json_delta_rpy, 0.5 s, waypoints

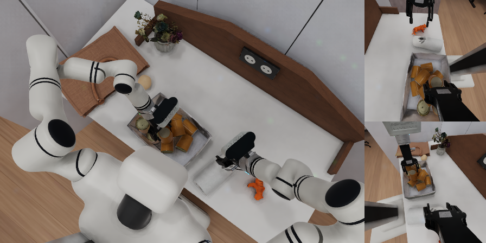R 287 -90 177, 12 44 -89, 97 -26 0, 62. L 227 143 117, -3 -34 -94, -100 1 3, 61. Camera 76 -66 1118, 22 17 -96, 59 -81 -1

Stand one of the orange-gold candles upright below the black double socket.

{"right": {"position": {"x": -0.1, "y": -0.3, "z": -0.1}}, "left": {"position": {"x": -0.8, "y": -5.7, "z": -13.9}, "rotation": {"roll": -0.2, "pitch": -0.1, "yaw": 0.3}, "grip": 0.99}}
